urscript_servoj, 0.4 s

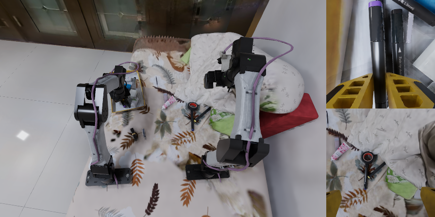R joints -12 78 98 -82 -6 -10, 283 -275 317, 48 0 -88, -1 -100 0, 94. L joints -7 117 81 -40 -9 -30, 430 202 39, 26 12 -96, 40 -92 -1, 14. Camera -179 -8 868, 54 -3 -84, -5 -100 0
servoj([-0.2146, 1.3635, 1.7187, -1.4371, -0.0963, -0.1794]) # right
rq_move(0) # right
servoj([-0.1239, 2.0387, 1.4146, -0.7010, -0.1554, -0.5162]) # left
rq_move(217) # left

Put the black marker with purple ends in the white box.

servoj([-0.2210, 1.3752, 1.6871, -1.4238, -0.1233, -0.2446]) # right
servoj([-0.1241, 2.0321, 1.4158, -0.7000, -0.1548, -0.5222]) # left
rq_move(182) # left
